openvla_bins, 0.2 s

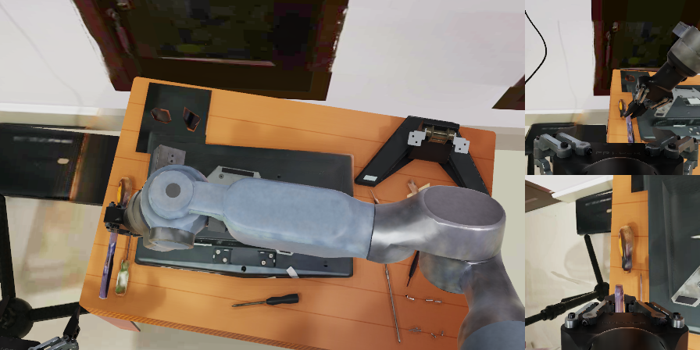R -247 92 1100, -47 20 86, 87 24 42, 13. L -312 179 935, 13 -59 80, 99 12 -7, 103. Camera 1135, 0 -29 -96

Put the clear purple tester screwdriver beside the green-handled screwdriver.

124 132 139 128 128 128 16 128 128 128 128 128 128 255
